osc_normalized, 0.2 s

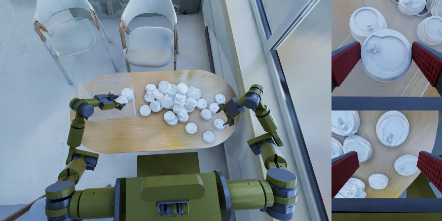R 401 -346 111, -8 23 -97, -94 -34 0, 81. L 565 291 99, 37 -44 -82, -76 -65 1, 70. Camera 80 12 1234, 33 -1 -94, -5 -100 -1

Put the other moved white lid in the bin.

[0.000, 0.000, 0.000, 0.000, 0.000, 0.000, -1.00, 0.000, -0.001, 0.004, -0.003, 0.004, 0.015, -0.44]
